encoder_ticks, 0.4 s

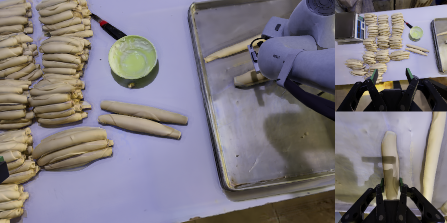R joints -5 24 -2 -121 1 146 -102, 574 -377 55, 0 0 -100, 100 9 0, 49. L joints 4 -62 5 -159 0 126 10, 354 351 404, 50 -1 -87, -3 -100 -1, 88. Camera 199 29 1014, 30 -5 -95, -18 -98 0
1995,2325,2022,667,2055,3709,892,49,2099,1337,2106,235,2051,3479,2167,88

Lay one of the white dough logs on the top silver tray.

1996,2322,2022,664,2054,3708,893,49,2099,1337,2106,235,2051,3479,2167,88
